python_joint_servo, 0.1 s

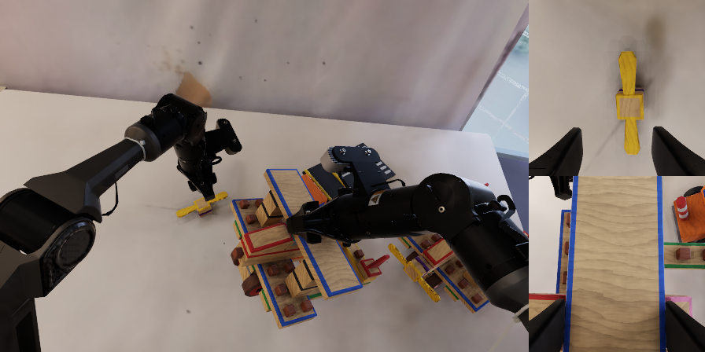R joints 26 80 -68 32 56 -11, 280 -72 266, 27 58 -77, 45 -78 -43, 63. L joints -20 118 -100 5 67 36, 438 161 130, 19 5 -98, -83 -52 -19, 49. Camera 2 -36 733, 60 8 -79, 13 -99 0
right.servo_j([0.447, 1.392, -1.195, 0.566, 0.985, -0.200])
right.gripper.move(0.063)
left.servo_j([-0.347, 2.057, -1.752, 0.094, 1.163, 0.637])
left.gripper.move(0.049)

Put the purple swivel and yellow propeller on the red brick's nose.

right.gripper.move(0.023)
left.servo_j([-0.328, 2.124, -1.778, 0.070, 1.197, 0.617])
